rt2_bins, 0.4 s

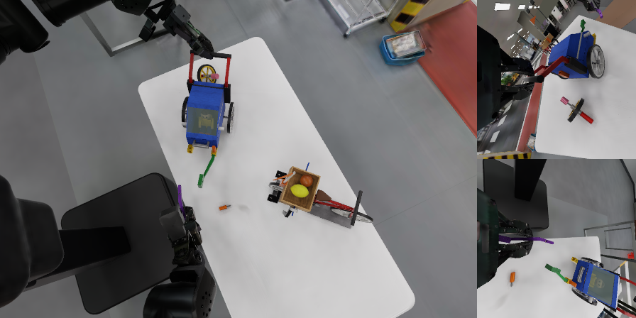R 287 -63 87, -2 61 -79, 100 -3 -5, 9. L 587 357 215, 46 -66 -59, 48 74 -47, 16. Camera 449 -166 899, 10 22 -97, 91 -42 0

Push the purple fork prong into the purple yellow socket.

0 144 166 139 118 130 94 255 128 128 128 128 128 128 255
